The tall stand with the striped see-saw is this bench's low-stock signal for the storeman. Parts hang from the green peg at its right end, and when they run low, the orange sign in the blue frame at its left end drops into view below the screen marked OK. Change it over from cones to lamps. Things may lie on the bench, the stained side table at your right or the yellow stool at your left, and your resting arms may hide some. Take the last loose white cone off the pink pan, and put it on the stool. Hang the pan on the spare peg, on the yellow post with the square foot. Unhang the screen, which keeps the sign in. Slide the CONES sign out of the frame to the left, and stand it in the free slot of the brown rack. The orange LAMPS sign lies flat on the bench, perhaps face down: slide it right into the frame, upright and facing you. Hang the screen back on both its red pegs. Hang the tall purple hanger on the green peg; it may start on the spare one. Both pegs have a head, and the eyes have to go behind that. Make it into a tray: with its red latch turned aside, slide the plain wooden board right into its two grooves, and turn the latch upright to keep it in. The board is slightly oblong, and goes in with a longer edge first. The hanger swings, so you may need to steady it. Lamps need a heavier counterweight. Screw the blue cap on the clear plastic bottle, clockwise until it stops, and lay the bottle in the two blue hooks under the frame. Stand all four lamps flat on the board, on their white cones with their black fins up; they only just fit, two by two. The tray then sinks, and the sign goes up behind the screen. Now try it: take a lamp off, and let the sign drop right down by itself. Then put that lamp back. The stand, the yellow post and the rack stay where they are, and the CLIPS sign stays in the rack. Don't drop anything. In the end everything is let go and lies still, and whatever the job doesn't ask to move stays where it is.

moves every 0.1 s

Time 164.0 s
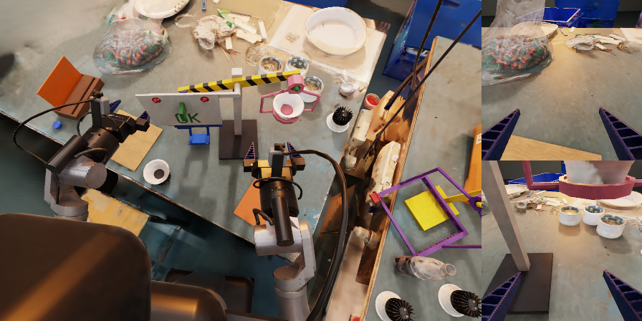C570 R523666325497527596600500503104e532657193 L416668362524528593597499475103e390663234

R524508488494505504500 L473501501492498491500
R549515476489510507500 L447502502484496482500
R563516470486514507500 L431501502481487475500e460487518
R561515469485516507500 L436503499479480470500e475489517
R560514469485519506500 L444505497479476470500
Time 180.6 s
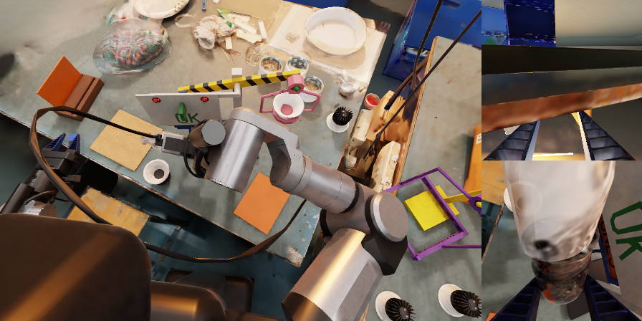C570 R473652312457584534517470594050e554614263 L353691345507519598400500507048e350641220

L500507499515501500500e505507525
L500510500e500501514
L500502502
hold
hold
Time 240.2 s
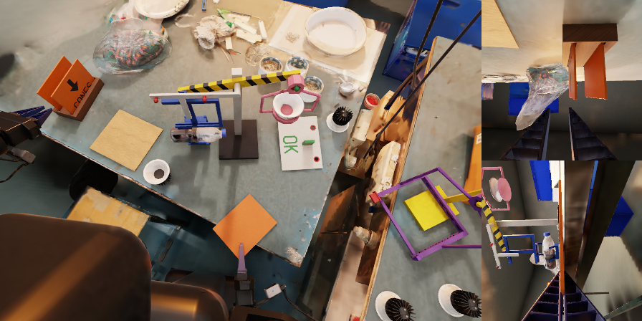C570 R502695254502500600500600500004e519635157 L354660351524553581404500528026e334611227

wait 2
R501494500
R501488500
R500485500
R500485500
R500491500
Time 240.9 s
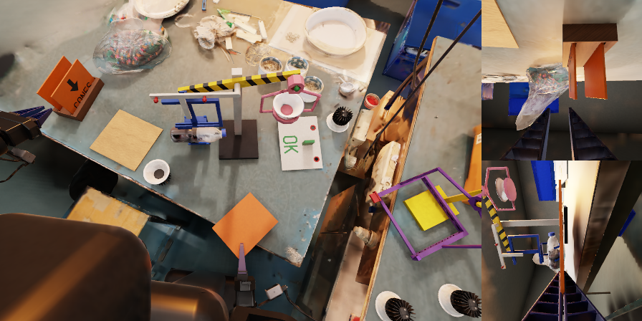C570 R502689254502500600499600500004e520631155 L354660351524553581404500528026e333611227

R500497499
hold
hold
R485488519494490502497 L529501499497509503500
R471477538488481504497 L557502498494519506500
R469467551487477507497 L570499496494523507500
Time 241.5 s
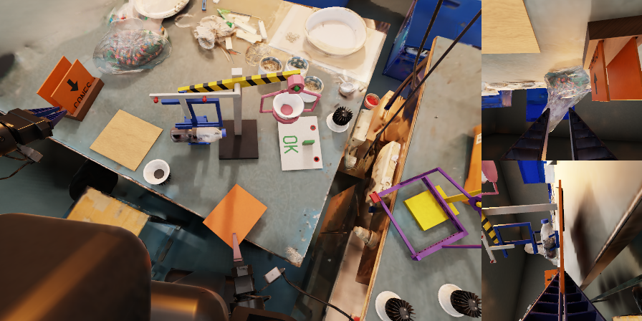C570 R495686263484514598496599486004e530627157 L369661350534559573410497544026e334609232

R472469555487477508497 L569498494494522506500
R475469557487477507497 L569496490493523507500
R475469556486476506497 L568494487494523508500
R476467553483477505497 L565489482494523510500e509498534
R477464551481479503497 L563486478494523512500e513499537
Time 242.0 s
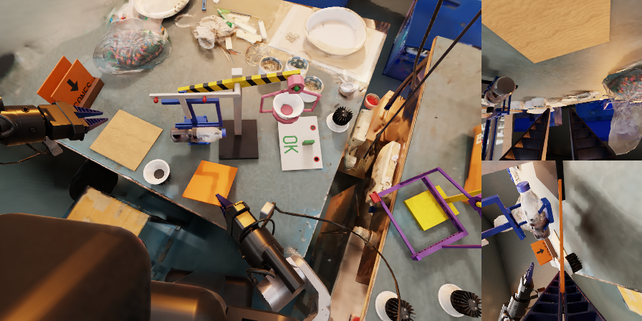C570 R482674290445539574495587451004e560631186 L403659342548574547436493576026e337606249

R480465541478486500497 L560479474495522513500
R485468534475490496497 L557477468496522515500
R485465528474497493497 L554475464498521515500
R489464530475502488497e485488606 L553475463498520515500
R486465524476506487497e470480604 L552478462499520516500
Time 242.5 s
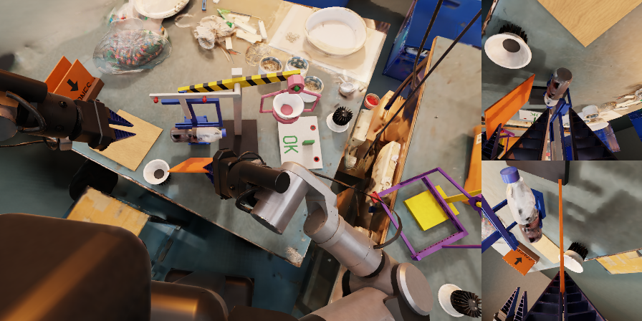C570 R475659304447574541506551414004e565627237 L431648324540589524470488595026e349603270

R488470521477509485497 L553478462501520516500
R488474513479511482497 L554483463503519516500
R488477508480513480497 L555487465504519516500
R491484504487509486497 L538493477503513511500
R494490502494504492497e483467520 L520496490502506506500
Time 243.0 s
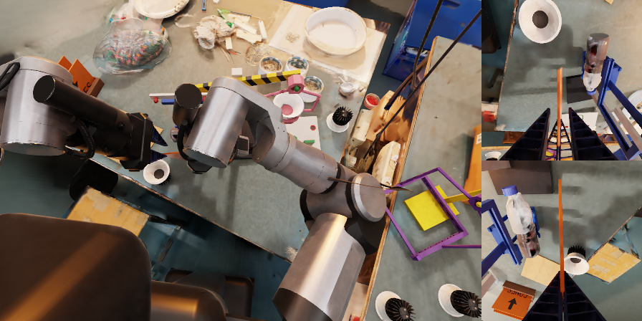C570 R470649308476595520498520402004e545610271 L454642308524596518502481598026e374598289

R499497500497502496497e497478507 L506500499e507488503
R501498502 Le499490500
L498500502
hold
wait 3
L502510503
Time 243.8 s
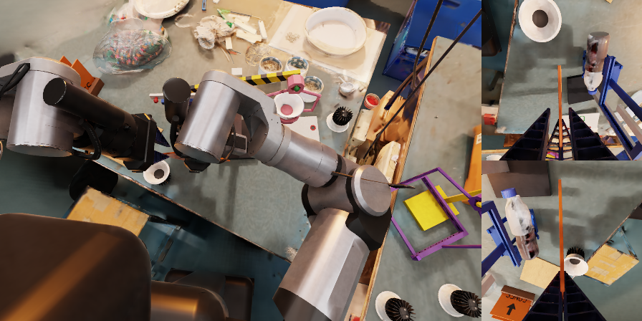C570 R470648308478596519497518402004e544605272 L456643308522596518503480598026e376595290

L504518504
L503516501
L503513501
L504513502e500498500
L503513501e499497500
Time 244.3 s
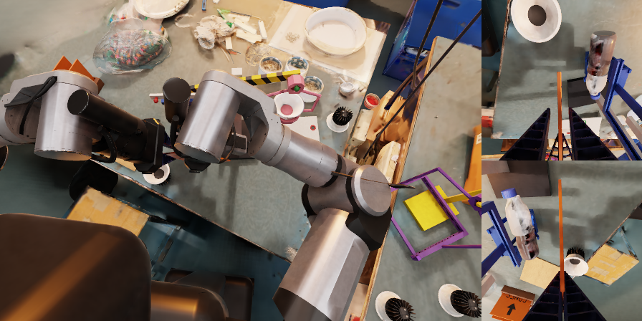C570 R470648308478596518497518402004e544605272 L458650309522596518503481598026e376598290

L501509502
L501507502
L501507501
L501507501
L502508501
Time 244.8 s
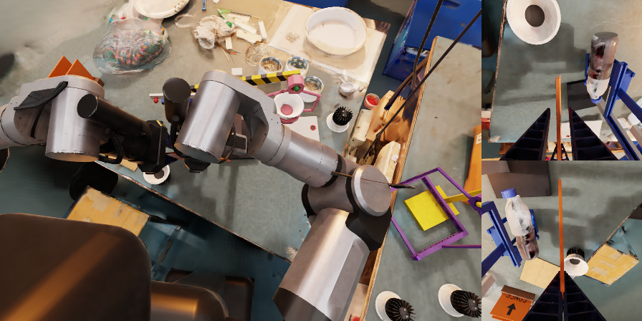C570 R470648308479596518497518402004e544605272 L458653310522596518503480598026e376598290

L502508501
L501505500500500500474
L500502500500500500474
L501501499500501500487
hold
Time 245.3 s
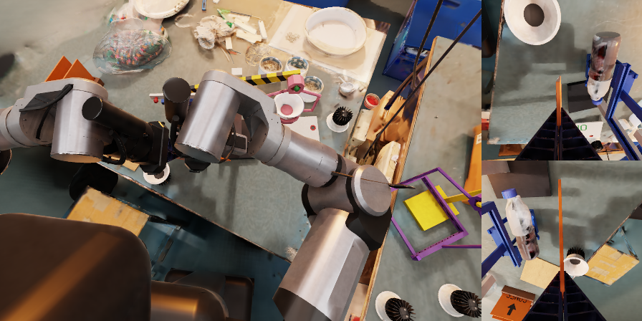C570 R470648308479596519497518402004e544605272 L458655310522596518503481598004e377599290

hold
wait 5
R499500500500500500525
R499500500500500500525
R500500501500500500518
hold
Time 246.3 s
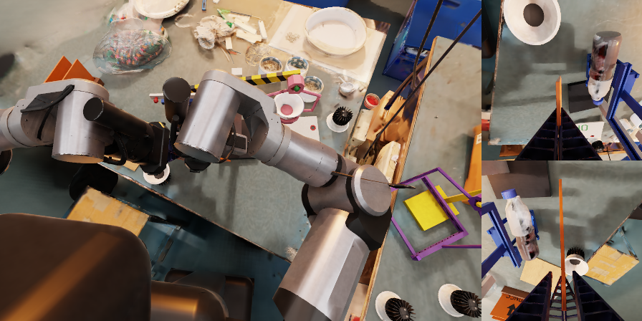C570 R470648308479596518497518402028e545605272 L459655310522596518504480598004e376599290

hold
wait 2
R504483497
R508466493
R524482500510490492500 L477498510492502491497
R537510505517480484500e527480484 L455497519484505481497
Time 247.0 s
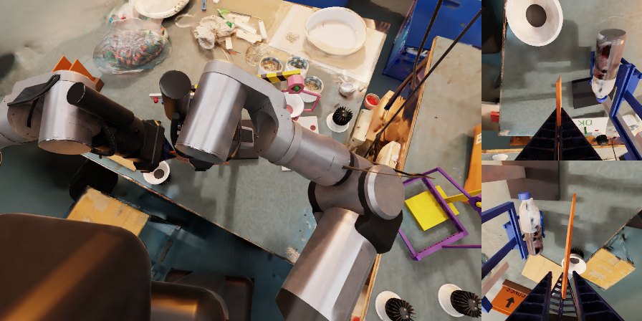C570 R476642307483595525509527404028e547601272 L454654311532594509508488599004e370601286

R537539507517478478500e523490485 L441498534485501476497
R531551511517479476500 L444497536487500473497
R520559507515478475500 L443499534490498472497
R514560507515478474500 L444501532492496471497
R507557502514477473500 L446505525495494470497
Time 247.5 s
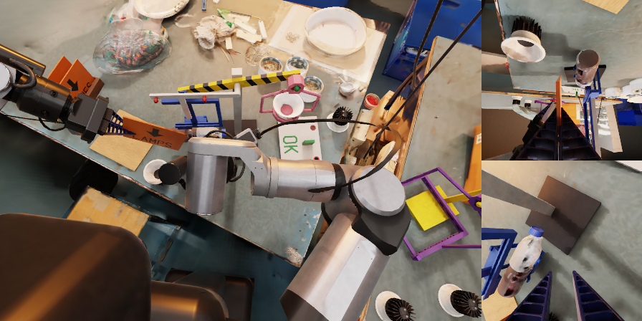C570 R488667315509584554559539429028e549604270 L426652326574567492509501600004e352610272

R506553498513477472500 L449506521497493470497
R494536496514474475540e476513511 L460506521499491472497
R484521495514472478540e476507511 L474502524501489474497
R473507506517472480540 L492501519501493485497
R467505514518474481529 L504500514499497496497
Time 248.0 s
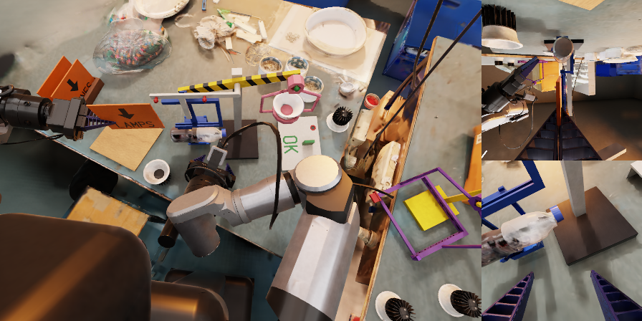C570 R479679317506559580595522477079e536612275 L413654336594533503497500600004e357621272

R464512524520478480517 L507497507
R463521530521482479506 L503500501
R476519522514490485500e473529496
R489511514507496493500e494525491
R499507505
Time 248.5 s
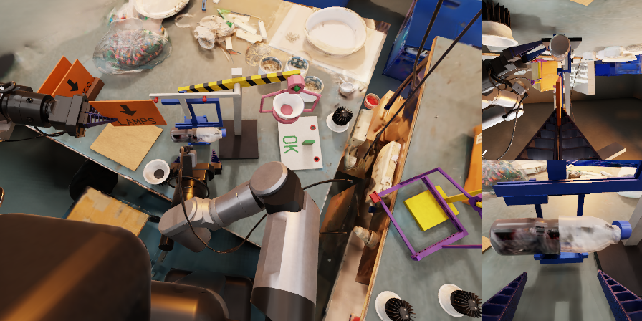C570 R466685327498537593600500502090e521622276 L414653337594533503497500600004e358621273

R500502501
hold
hold
R500504509 L502501500
R500507516 L505501500
R501505513 L504501500
